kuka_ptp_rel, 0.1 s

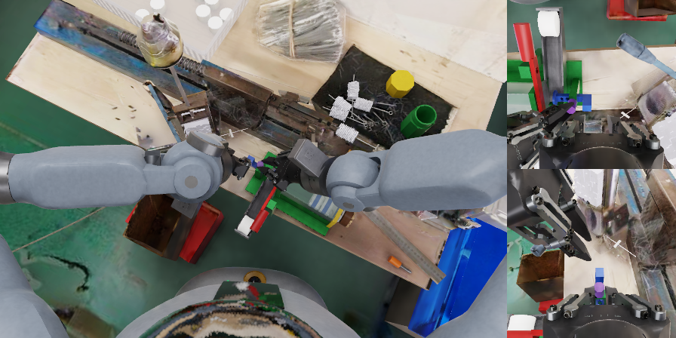R joints -145 -55 67 113 86 -2 16, 384 -7 105, 28 55 -79, 89 -46 0, 15. L joints -6 -46 64 -123 62 -27 65, 389 43 148, 38 -20 -90, 46 89 0, 33. Camera 116 -6 1044, 27 2 -96, 7 -100 0

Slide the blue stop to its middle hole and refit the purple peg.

R: PTP_REL {A1 0.84, A2 0.38, A3 0.08, A4 0.69, A5 0.31, A6 -0.44, A7 -0.12}
R: GRIP(4.3)
L: PTP_REL {A1 0.73, A2 -1.16, A3 0.62, A4 0.94, A5 1.07, A6 0.86, A7 -0.08}
L: GRIP(31.7)
